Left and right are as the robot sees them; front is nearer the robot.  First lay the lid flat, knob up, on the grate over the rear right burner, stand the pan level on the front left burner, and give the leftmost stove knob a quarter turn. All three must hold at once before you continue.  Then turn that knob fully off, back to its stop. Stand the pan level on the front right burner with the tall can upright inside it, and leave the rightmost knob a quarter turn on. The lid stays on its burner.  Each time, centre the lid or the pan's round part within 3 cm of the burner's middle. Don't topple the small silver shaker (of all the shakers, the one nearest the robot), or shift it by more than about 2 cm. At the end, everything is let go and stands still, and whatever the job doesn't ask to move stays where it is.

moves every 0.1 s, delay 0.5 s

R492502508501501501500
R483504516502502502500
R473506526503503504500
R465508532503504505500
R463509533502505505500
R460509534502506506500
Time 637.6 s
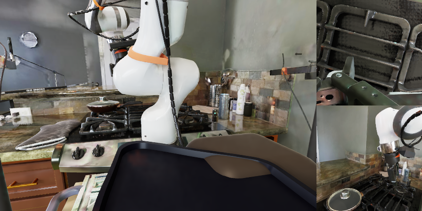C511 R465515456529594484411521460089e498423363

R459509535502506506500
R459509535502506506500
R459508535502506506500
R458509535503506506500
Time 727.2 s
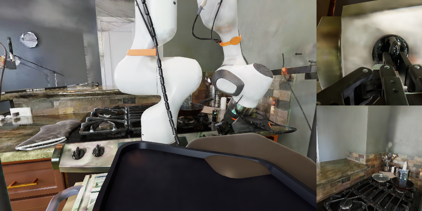C511 R570576428487585550402496480013e518424375

R499500499506464479490
R499500499507452472490
R499500499509443466490
R500500500509438464490e532529390
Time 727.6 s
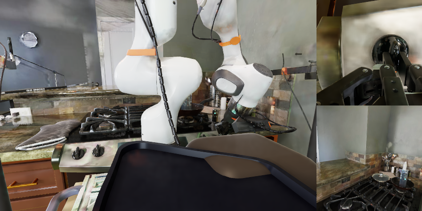C511 R570576428487586550402497479013e517424375

R500500500512436461490e534541371
R500500500517433460490e531553363
R500500501519437462490e526561367
R500500501520440464490e520565378
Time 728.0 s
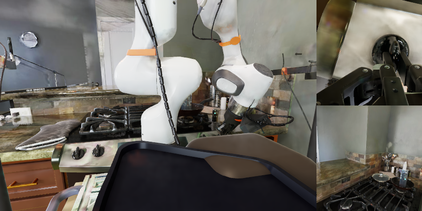C511 R570576428486586549417517447013e518425373

R500501501518454472490e513556403
R500501502514467479490e508546427
R500501502512480486490e504534449
R500501502508491493490
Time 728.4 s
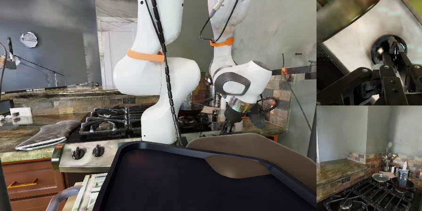C511 R570576428483589542463534414014e524429355

R500501502506497496538
R500501502504499497538
R500501502503500498537
R498501502503500499528
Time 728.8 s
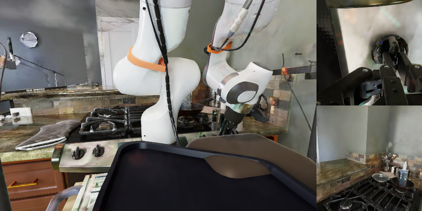C511 R570576428485588545508547412013e528439334

R496500503503499500519
R495499505503500500511
R496498506
R497498505
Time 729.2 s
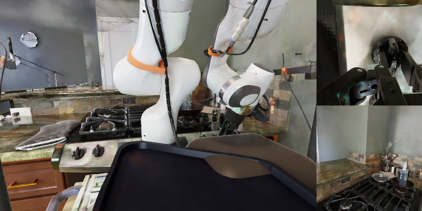C511 R571576427486587548514549414027e528442330

R499499503
hold
hold
hold
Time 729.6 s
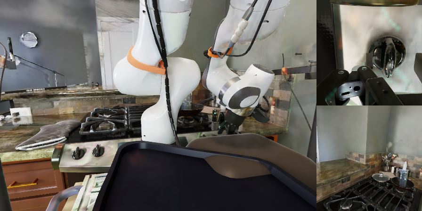C511 R571576427487586549515550415050e528443329

hold
hold
hold
hold
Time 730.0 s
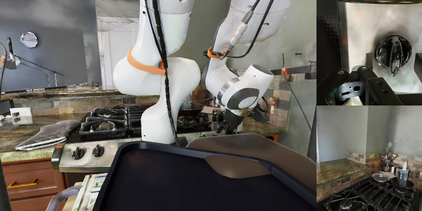C511 R570576428487585550515552416050e528444328

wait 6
R507492497499500500538
R514483495499500500538
R521470497499499500536e480512476
R525459501500499501528e479518469
R522457507501500502519
R518460511502500503510
R508472509502500503500e495521476
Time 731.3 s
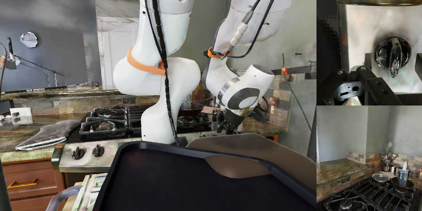C511 R571575428487585550515552416057e528444327

R500483507501499503500e498517482
R495490505
R493493504501499503500
R494495502
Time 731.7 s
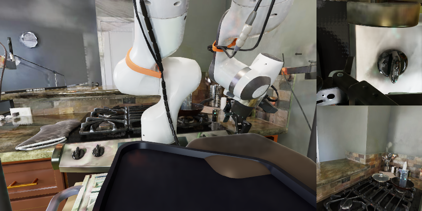C511 R579567428489586549516550415088e523446323

R494496501
R495496501
R497496501
R498498501
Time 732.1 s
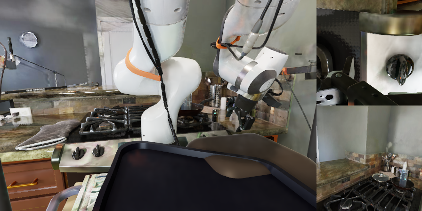C511 R582562429489586550516551416089e523449319

hold
hold
hold
hold
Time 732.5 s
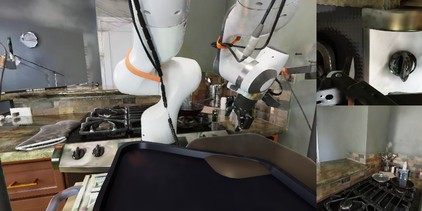C511 R581561429487585550515552416089e523450318

hold
hold
hold
hold
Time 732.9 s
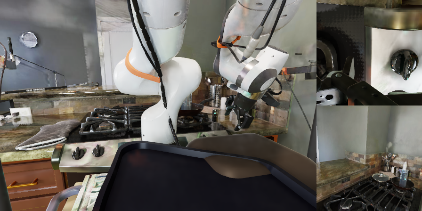C511 R580561430486585550515552416089e522451317

hold
hold
hold
hold
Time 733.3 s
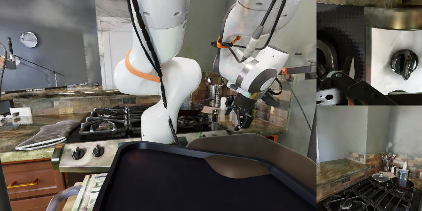C511 R580561430486585550515552416089e522451317

hold
hold
hold
hold
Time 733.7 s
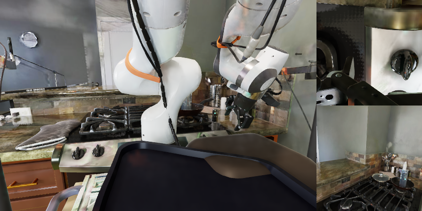C511 R580561430486585550515552416089e522451317

done
